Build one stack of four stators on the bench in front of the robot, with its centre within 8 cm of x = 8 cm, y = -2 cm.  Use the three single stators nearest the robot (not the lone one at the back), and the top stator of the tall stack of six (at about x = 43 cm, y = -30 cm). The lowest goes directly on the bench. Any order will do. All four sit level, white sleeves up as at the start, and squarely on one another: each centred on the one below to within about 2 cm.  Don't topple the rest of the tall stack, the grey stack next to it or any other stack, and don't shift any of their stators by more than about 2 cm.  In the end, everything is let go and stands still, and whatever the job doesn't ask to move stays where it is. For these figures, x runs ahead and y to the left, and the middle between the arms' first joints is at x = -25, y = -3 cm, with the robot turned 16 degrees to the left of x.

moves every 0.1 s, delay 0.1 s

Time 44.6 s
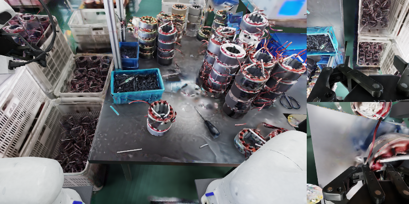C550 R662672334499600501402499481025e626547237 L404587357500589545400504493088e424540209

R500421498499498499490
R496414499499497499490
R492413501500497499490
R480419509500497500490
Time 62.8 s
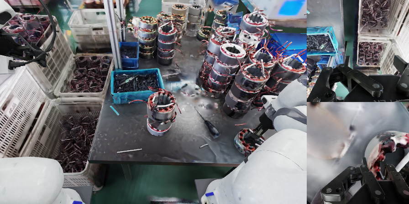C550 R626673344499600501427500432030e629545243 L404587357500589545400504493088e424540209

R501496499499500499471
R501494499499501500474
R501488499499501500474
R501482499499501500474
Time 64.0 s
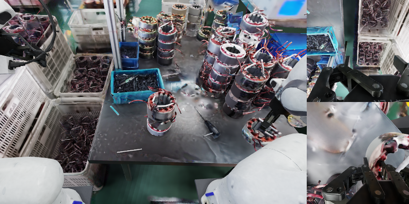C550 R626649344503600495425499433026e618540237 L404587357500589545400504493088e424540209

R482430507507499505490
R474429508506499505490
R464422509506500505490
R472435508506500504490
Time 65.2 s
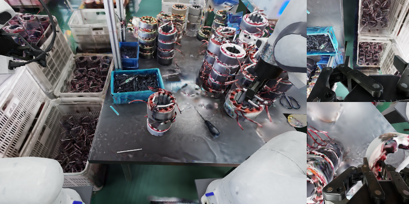C550 R595614352503600498427501432026e618540237 L404587357500589545400504493088e424540209

R462458508502501505490
R469461507502501504490e498493508
R467463509501501503490e496488512
R465465511501501503490
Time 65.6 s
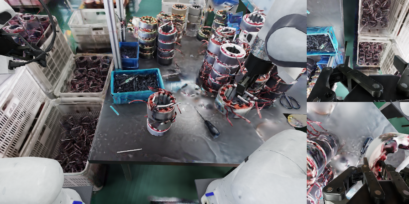C550 R585611353502600499427501432026e619539240 L404587357500589545400504493088e424540209

R459466514501501503490
R466468514502501503490
R463469515502501503490
R461470516502501504490
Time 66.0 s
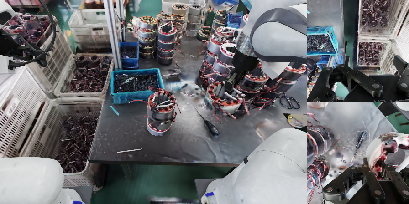C550 R574609355503600498427501432026e618534245 L404587357500589545400504493088e424540209

R455470517502501504490
R465470515502501504490
R462471515502501504490
R460471515502501504490
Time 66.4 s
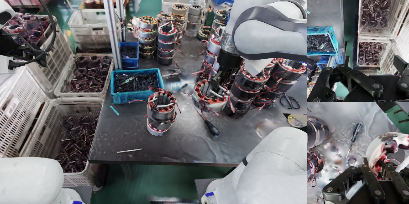C550 R563609357503600499427502432026e616529252 L404587357500589545400504493088e424540209

R454470517502501505490
R463469515502501504490
R461469516502501504490
R458469516502501504490
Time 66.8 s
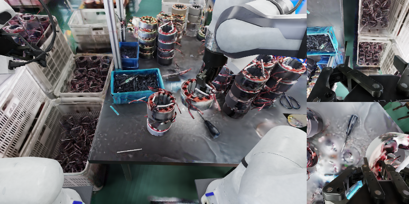C550 R552610360504600499427502432026e612525259 L404587357500589545400504493088e424540209

R453469517502501505490
R461469515502501505490
R459470516501501505490
R457470517501502505490
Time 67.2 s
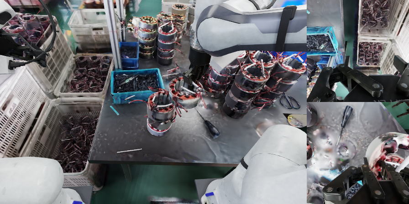C550 R540610362504600499427503431026e606520267 L404587357500589545400504493088e424540209

R452470518501502505490
R461469516502502505490
R463480516502501505490
R465490515501501505490
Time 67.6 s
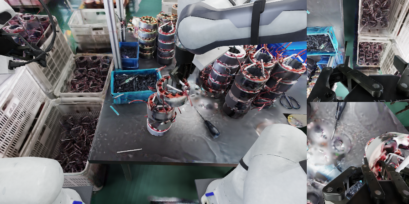C550 R530611364505600499427503432026e600517272 L404587357500589545400504493088e424540209

R474489512501501506490
R481496511501502506490
R487498509501502506490
R491493508501502507490
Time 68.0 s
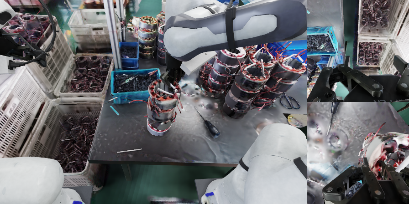C550 R524617366506600499428504431026e593515277 L404587357500589545400504493088e424540209

R493491506501502507490
R494489505501502507490
R494488505501502507490
R495489505501502507490
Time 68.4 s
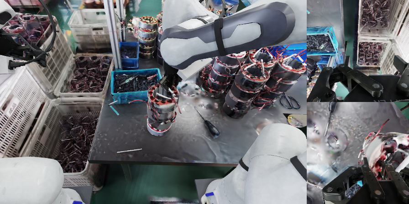C550 R523623366506600499427504431026e590515279 L404587357500589545400504493088e424540209

R495488504501501507490
R496490504501501506490
R497492503501501506490
R497494503501501505490
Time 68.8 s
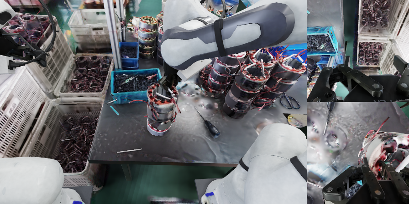C550 R523623367504600500427503432026e590515279 L404587357500589545400504493088e424540209

R497497502500501505490
R498499502500501505490
R498501502500500505490
R498503502500500504490
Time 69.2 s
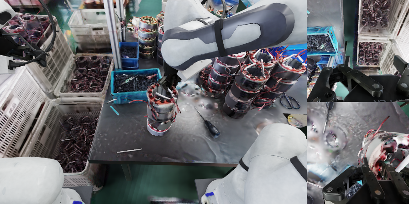C550 R523624367503600500426502432026e590515280 L404587357500589545400504493088e424540209

R498504501500500504490
R498503501500500503490
R498503501500500503490
R498503501500500503490
R498503501500500503490
R498503501500500503490
R498503501500500503490
R498503501500500503490
R498503501500500503490
R498505501500500503540
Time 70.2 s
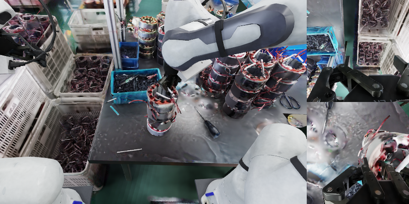C550 R523624367502600500426502432026e590515280 L404587357500589545400504493088e424540209

R498507501500500503540
R498507501500500503540
R499505500500500503534
R500490501500500503522
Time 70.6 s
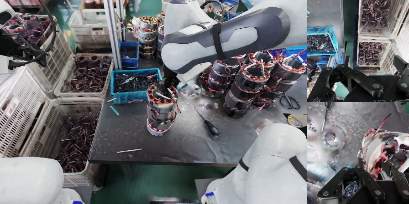C550 R522626367502600501427502432052e589515280 L404587357500589545400504493088e424540209

R501477501500500503509
R501464501500500503500
R501454500499500503500
R502443498499500503500
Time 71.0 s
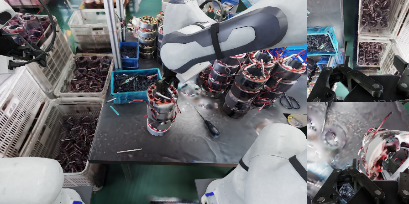C550 R522625368503600501426503432068e589514280 L404587357500589545400504493088e424540209

R502435496499500504500
R502429494499500504520
R503426493499500504520
R502434492499501504520
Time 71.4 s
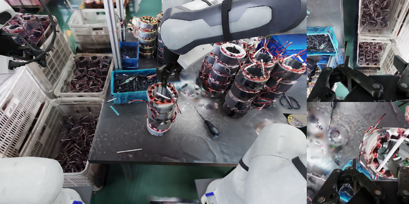C550 R522611370503600501427503432074e592515278 L404587357500589545400504493088e424540209

R502444492499501504508
R503462492499501504500
R503475492498501504500
R503483491498501504500
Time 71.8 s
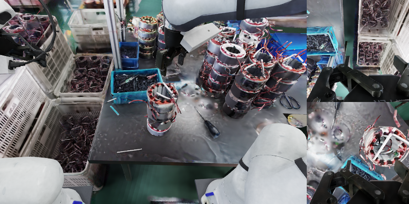C550 R521598370503600502427503432088e594516276 L404587357500589545400504493088e424540209

R504486491498501504500
R504486491498501503500
R504486491498501503500
R504486493499500503500
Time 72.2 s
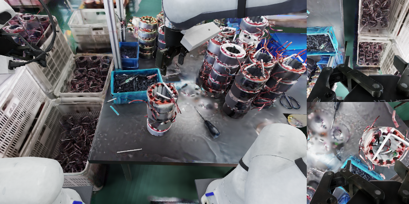C550 R521598369502600501426502432088e595516276 L404587357500589545400504493088e424540209

R503489495
R503494497
R502499499
R501503500
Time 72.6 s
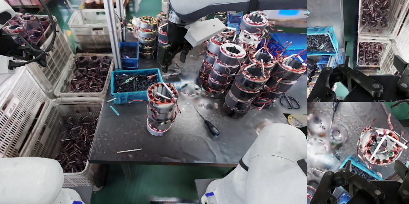C550 R522594368500600501426500433088e597517274 L404587357500589545400504493088e424540209

R501505501
R501505501
R500505501
R500503502
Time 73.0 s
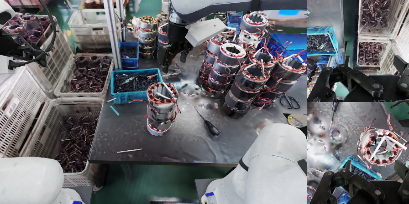C550 R522594367500600500426500433088e598517274 L404587357500589545400504493088e424540209

R500502503
R500501504
R499501504
R499501503
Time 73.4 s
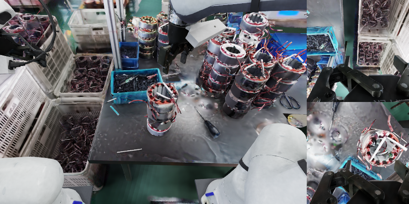C550 R523594367500600500427500432088e598517274 L404587357500589545400504493088e424540209

R498501503
R498501502
R499501502
hold
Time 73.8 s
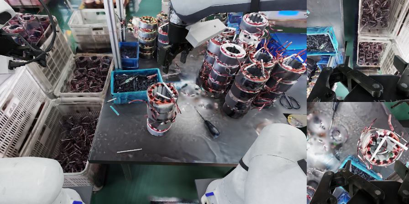C550 R522594367500600500427500432088e598517274 L404587357500589545400504493088e424540209

hold
hold
hold
hold
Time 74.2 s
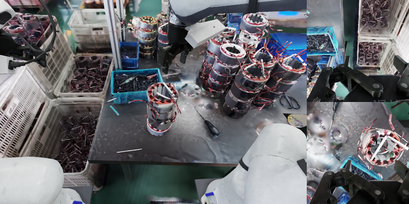C550 R522595368500600500427500432088e597516274 L404587357500589545400504493088e424540209

hold
hold
hold
hold
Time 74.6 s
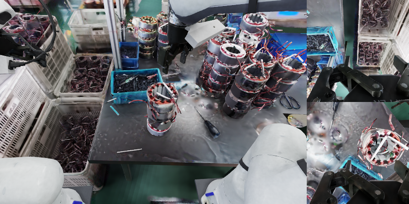C550 R522595368500600500427500432088e597516274 L404587357500589545400504493088e424540209

hold
hold
hold
hold
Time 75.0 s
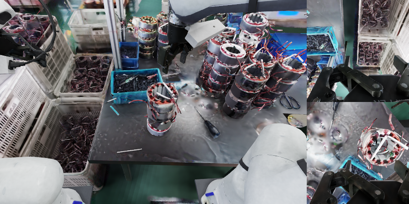C550 R522594368500600501427500432088e597516274 L404587357500589545400504493088e424540209

hold
hold
hold
hold
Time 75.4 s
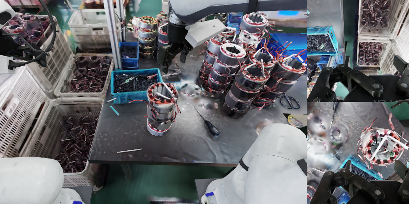C550 R522594368500600501427500432088e597516274 L404587357500589545400504493088e424540209

done
